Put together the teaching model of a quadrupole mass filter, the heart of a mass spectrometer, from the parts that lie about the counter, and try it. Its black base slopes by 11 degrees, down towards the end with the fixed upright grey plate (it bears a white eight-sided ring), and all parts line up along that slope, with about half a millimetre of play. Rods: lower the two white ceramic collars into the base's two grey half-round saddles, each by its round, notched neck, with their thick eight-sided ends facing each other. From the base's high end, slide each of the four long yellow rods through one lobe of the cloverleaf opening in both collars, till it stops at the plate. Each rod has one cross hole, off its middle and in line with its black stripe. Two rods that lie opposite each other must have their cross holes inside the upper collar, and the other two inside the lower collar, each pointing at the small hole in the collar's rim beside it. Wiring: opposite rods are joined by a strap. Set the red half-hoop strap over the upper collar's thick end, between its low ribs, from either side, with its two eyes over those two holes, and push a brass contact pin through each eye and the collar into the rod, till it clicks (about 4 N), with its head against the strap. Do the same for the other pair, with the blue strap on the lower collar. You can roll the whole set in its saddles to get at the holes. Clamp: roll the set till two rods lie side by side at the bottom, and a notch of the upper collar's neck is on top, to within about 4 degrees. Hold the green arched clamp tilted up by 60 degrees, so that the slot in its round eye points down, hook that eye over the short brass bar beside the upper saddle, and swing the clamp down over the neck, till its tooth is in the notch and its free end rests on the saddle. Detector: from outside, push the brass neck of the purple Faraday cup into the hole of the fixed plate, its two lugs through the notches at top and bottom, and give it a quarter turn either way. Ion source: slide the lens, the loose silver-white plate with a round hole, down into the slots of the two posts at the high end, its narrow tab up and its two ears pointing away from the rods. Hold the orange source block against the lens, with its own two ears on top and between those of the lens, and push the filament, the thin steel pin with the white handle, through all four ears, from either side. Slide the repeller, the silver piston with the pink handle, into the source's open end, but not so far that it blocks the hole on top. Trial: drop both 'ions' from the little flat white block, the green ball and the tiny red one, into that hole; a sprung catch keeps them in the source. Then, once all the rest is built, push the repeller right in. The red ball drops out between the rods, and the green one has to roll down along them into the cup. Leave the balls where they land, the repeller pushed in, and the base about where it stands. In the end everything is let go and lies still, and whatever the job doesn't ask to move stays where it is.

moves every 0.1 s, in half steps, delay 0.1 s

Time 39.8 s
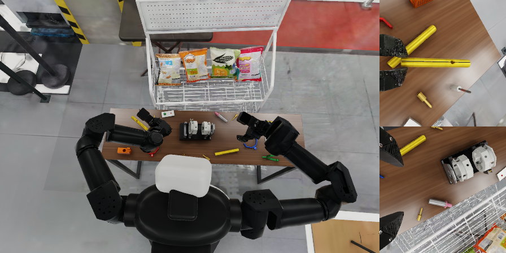C570 R564787352471589534546482587079e623712262 L439815358462589523566509575017e403714318

L498480490499536511490
L499480490499536511490
L499480490499536511490e501448506
L500482492499536511490e505446505
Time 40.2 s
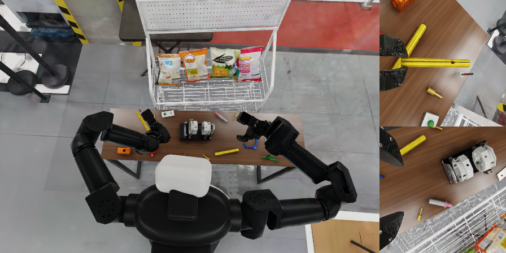C570 R564787352471589534546482587079e623712262 L440812356463587532582515555017e402706318

L502480493499538511490
L504480493497538511490
L504482493497538511490
L507480496499536511490
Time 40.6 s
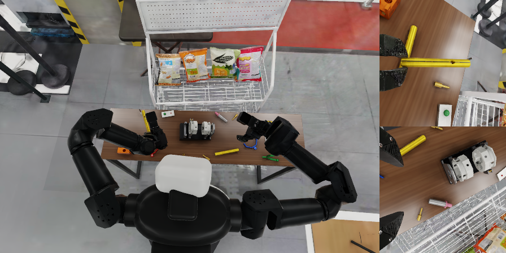C570 R564787352471589534546482587079e623712262 L441809354466585540593523530017e402698318

L506482492499536511490
L509482494498538509490
L509484494499538511490
L510482498499536511490
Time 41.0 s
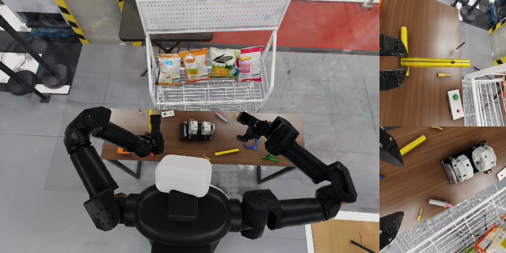C570 R564787352471589534546482587079e623712262 L443806353472583547595530504017e403690318

L512484497497536511490
L513482501499536511490
L515484500498538509490
L515486500498538509490
